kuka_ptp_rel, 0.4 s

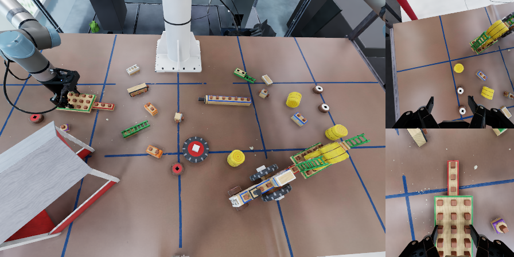R joints 36 -103 108 -56 114 -19, 327 -501 37, 0 0 -100, 99 -14 0, 78. L joints -91 -82 -101 -95 -135 7, 462 818 257, 11 1 -99, -21 -98 -3, 87. Camera 803 5 700, -42 7 -90, 6 100 5

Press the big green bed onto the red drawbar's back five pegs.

R: GRIP(68.3)
